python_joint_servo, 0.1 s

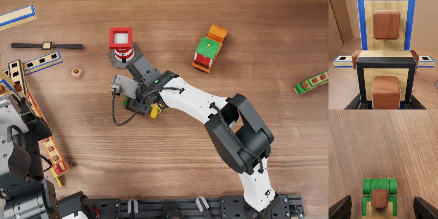R joints 42 123 85 -25 -16 -31, 344 115 36, 14 49 -86, 97 -25 1, 61. L joints 20 30 40 -25 0 0, 239 338 304, 90 35 -26, 36 -93 0, 31. Camera 27 25 885, 31 -2 -95, -3 -100 1
right.servo_j([0.736, 2.147, 1.477, -0.441, -0.272, -0.534])
right.gripper.move(0.061)
left.servo_j([0.351, 0.515, 0.693, -0.435, -0.004, -0.002])
left.gripper.move(0.031)

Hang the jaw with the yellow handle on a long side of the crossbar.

right.servo_j([0.734, 2.148, 1.462, -0.443, -0.277, -0.535])
right.gripper.move(0.021)
left.gripper.move(0.000)
